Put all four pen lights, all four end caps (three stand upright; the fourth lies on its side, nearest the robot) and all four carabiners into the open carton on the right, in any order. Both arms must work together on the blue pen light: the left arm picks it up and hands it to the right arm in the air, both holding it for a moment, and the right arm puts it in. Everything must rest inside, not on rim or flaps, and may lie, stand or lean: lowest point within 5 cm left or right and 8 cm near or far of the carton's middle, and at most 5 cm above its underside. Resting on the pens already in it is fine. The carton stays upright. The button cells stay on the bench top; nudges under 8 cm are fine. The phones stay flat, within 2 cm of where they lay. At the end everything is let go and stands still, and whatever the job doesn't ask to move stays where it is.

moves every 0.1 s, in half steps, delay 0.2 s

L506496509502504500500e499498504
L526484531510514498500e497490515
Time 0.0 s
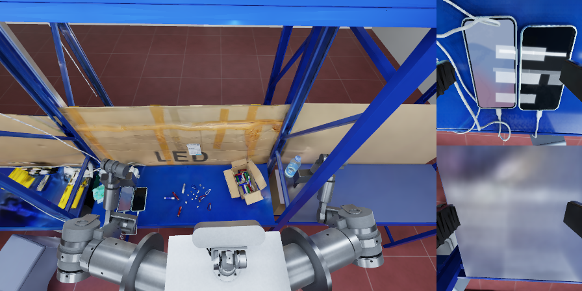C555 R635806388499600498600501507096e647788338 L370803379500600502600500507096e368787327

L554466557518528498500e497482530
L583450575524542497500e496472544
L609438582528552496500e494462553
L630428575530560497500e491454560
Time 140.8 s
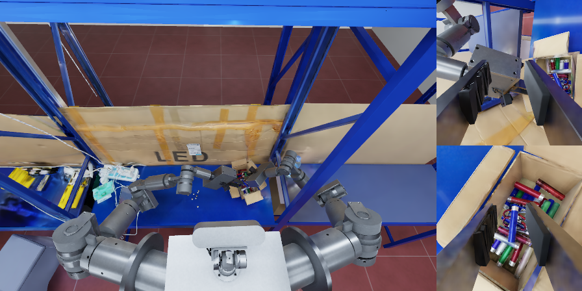C555 R547792397452582531565509576026e646777358 L533756367582558504443582497030e403755361

hold
hold
hold
hold
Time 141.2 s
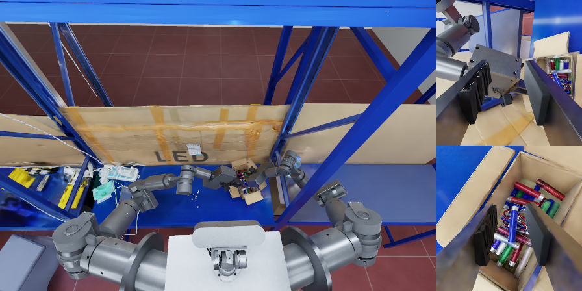C555 R547792397452582531565509576026e646777358 L533756367582558504443582497030e403755361

done
